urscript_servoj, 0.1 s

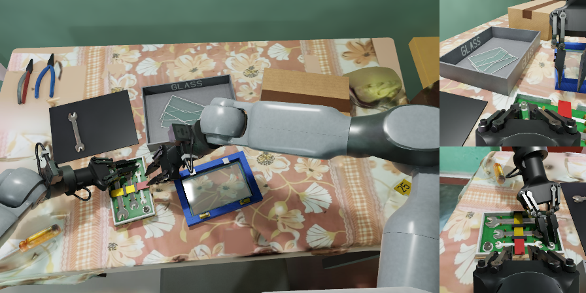R joints 32 71 -80 89 68 -23 -35, 403 204 74, -16 65 -74, 97 24 0, 28. L joints -3 -8 62 -97 -58 -3 37, 458 254 38, 41 -74 -53, -87 -49 0, 15. Camera 117 26 916, 41 -1 -91, -4 -100 0
servoj([0.5570, 1.2307, -1.3993, 1.5571, 1.1830, -0.3944, -0.6035]) # right
rq_move(176) # right
servoj([-0.0546, -0.1437, 1.0888, -1.6855, -1.0053, -0.0574, 0.6420]) # left
rq_move(212) # left

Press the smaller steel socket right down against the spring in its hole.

rq_move(177) # right
servoj([-0.0706, -0.1319, 1.0792, -1.7140, -1.0005, -0.0321, 0.6460]) # left
rq_move(216) # left
